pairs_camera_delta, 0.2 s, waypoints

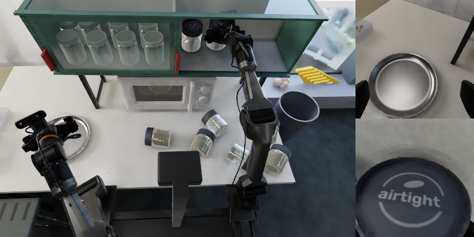R 172 -367 884, -18 -53 83, 98 -16 11, 84. L -429 31 714, -47 -30 83, 83 -46 30, 98. Camera 918, 2 -54 -84

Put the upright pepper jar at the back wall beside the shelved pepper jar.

R: position x=-2 y=+1 z=+17 rotation rx=-1.4 ry=-0.4 rz=+0.3 grip=-37 | L: rotation rx=+0.1 ry=+0.0 rz=+0.0 grip=+1
